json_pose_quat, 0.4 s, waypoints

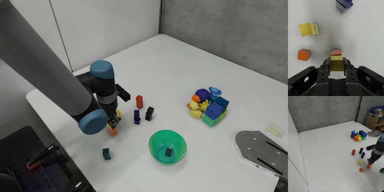R 441 36 81, 0 0 -100, -9 -100 0, 24. Camera 183 -406 707, 53 50 -68, 70 -72 1
{"arm": {"position": [0.441, 0.036, 0.081], "rotation": [0.000, 0.999, -0.046, -0.001], "gripper": 0.024}}

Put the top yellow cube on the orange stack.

{"arm": {"position": [0.441, 0.036, 0.080], "rotation": [0.000, 0.999, -0.046, -0.002], "gripper": 0.047}}
